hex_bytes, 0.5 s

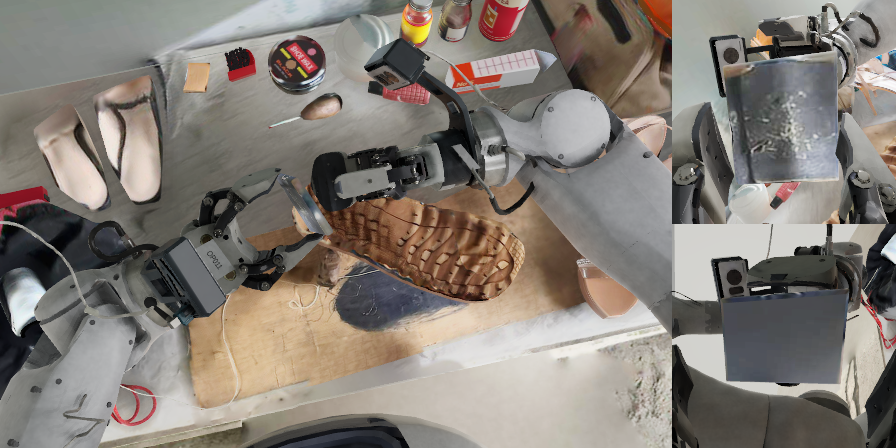R -13 716 231, -95 -14 -28, -23 92 32, 107. L -36 715 212, 85 -31 42, 52 43 -74, 65. Camera 956, 0 96 26, 100 0 0

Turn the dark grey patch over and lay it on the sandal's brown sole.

7D18138A481980C82A276800800800800800800CD0
